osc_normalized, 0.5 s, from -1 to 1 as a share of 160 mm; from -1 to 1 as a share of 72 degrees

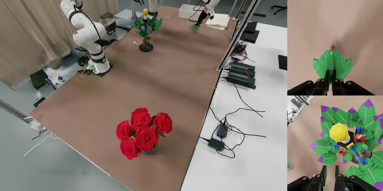R 126 45 403, 54 4 -84, -58 -71 -40, 21. L 573 559 99, -36 17 -92, 31 -91 -29, 7. Camera 859 -1159 866, -32 51 -80, 86 50 -3

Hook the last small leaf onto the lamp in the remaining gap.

[0.345, -0.387, 0.708, -0.081, -0.075, 0.508, 0.51, -0.321, -0.774, 0.120, -0.138, 0.164, 0.247, 0.99]
